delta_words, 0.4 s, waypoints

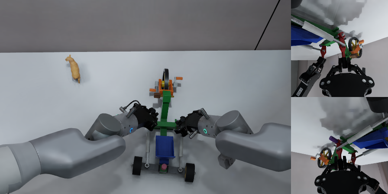R 109 942 379, -38 83 41, -71 2 -70, 14. L 19 925 399, 47 73 50, -69 -5 72, 13. Camera 1052, 0 90 44, 100 0 0

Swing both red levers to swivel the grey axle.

R left 1 up 5 away 12 tipnear 3 close 1 L left 1 down 5 near 12 tipaway 3 close 3
